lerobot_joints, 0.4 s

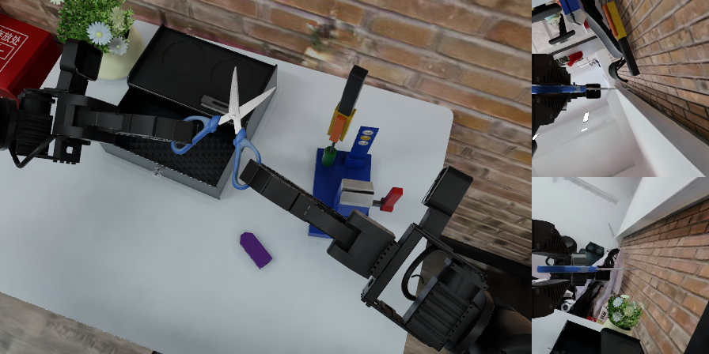R joints -47 -56 71 -129 -124 2 4, 363 103 269, 23 97 -1, 39 -10 -92, 29. L joints -3 61 0 -95 103 62 -56, 384 211 263, 14 -97 18, -39 11 91, 9. Camera 174 15 771, 35 14 -93, 38 -93 0
{"right_j1.pos": -46.5, "right_j2.pos": -55.7, "right_j3.pos": 70.9, "right_j4.pos": -129.4, "right_j5.pos": -123.9, "right_j6.pos": 2.5, "right_j7.pos": 3.6, "right_grip.pos": 26, "left_j1.pos": -3.0, "left_j2.pos": 61.0, "left_j3.pos": 0.1, "left_j4.pos": -95.3, "left_j5.pos": 102.5, "left_j6.pos": 62.5, "left_j7.pos": -56.0, "left_grip.pos": 8}

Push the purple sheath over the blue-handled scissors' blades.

{"right_j1.pos": -47.3, "right_j2.pos": -53.5, "right_j3.pos": 71.3, "right_j4.pos": -128.2, "right_j5.pos": -123.8, "right_j6.pos": 2.4, "right_j7.pos": 2.3, "right_grip.pos": 0, "left_j1.pos": -2.9, "left_j2.pos": 61.1, "left_j3.pos": 0.2, "left_j4.pos": -95.3, "left_j5.pos": 102.6, "left_j6.pos": 62.4, "left_j7.pos": -56.0, "left_grip.pos": 0}
